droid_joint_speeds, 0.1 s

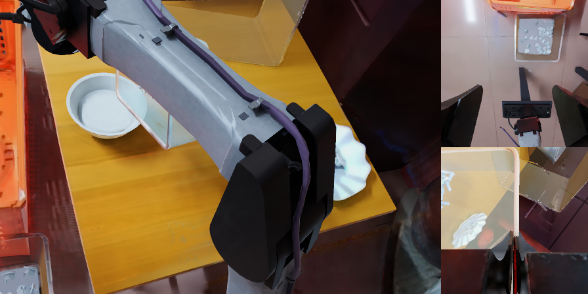R joints 27 109 104 -55 49 -52, 441 -173 249, 62 -53 -58, 60 -16 79, 3. L joints 11 85 110 -88 5 10, 270 274 310, 47 -1 -88, -1 -100 0, 87. Camera -6 7 704, 43 -40 -81, -30 -91 29

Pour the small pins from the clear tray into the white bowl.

[0.25, 0.05, -0.30, 0.42, 0.47, -0.39, 1.00, 0.00, 0.00, 0.00, 0.00, 0.00, 0.00, 0.00]
